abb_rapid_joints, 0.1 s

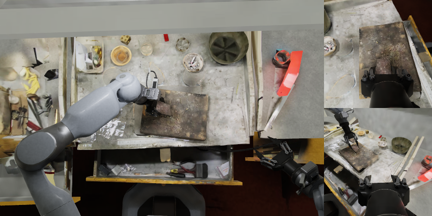R joints -142 26 107 123 57 -34 -41, 367 -355 200, 59 41 -69, 61 -79 5, 70. L joints 148 59 -95 -76 -46 18 52, 521 24 50, -8 -42 -91, -98 18 0, 56. Camera 307 18 1215, 18 1 -98, 2 -100 0
T_ROB_R: MoveAbsJ [-141.8,26.4,106.8,123.4,56.6,-33.8,-41.0], vmax, fine, tool0;
T_ROB_R: g_MoveTo 70.1;
T_ROB_L: MoveAbsJ [148.3,59.4,-95.3,-76.1,-45.5,18.1,52.1], vmax, fine, tool0;
T_ROB_L: g_MoveTo 55.6;

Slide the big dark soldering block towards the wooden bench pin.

T_ROB_R: MoveAbsJ [-141.9,10.6,104.1,119.7,57.3,-35.8,-37.1], vmax, fine, tool0;
T_ROB_R: g_MoveTo 50.6;
T_ROB_L: MoveAbsJ [144.4,53.7,-94.9,-81.7,-45.2,19.6,53.6], vmax, fine, tool0;
T_ROB_L: g_MoveTo 14.6;
